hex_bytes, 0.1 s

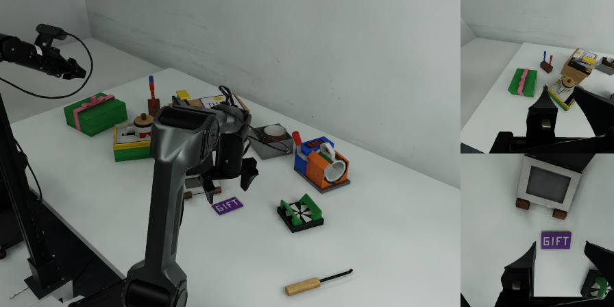R -12 691 897, -7 99 12, 86 0 50, 91. L -422 476 1150, 41 57 71, 86 2 -51, 49. Camera 738, 0 54 84, 100 1 0

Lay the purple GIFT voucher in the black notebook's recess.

7FA803857800800800134800800800800800800804
